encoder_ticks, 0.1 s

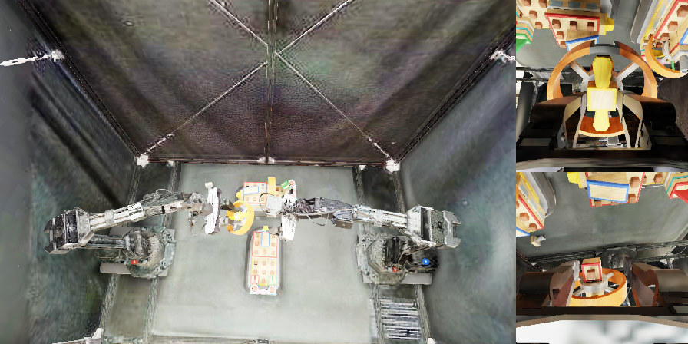R joints -12 -6 13 15 41 -14, 62 -9 261, -4 67 -74, -99 6 10, 52. L joints 22 -26 35 -26 38 -148, 81 101 262, 0 -74 -67, 100 4 -4, 31. Camera -219 19 1228, 44 2 -90, 3 -100 0
1908,1975,2201,2217,2519,1893,52,2303,1753,2446,1757,2476,367,31

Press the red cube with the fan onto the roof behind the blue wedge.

1897,1990,2174,2229,2490,1839,53,2303,1753,2446,1757,2476,367,0
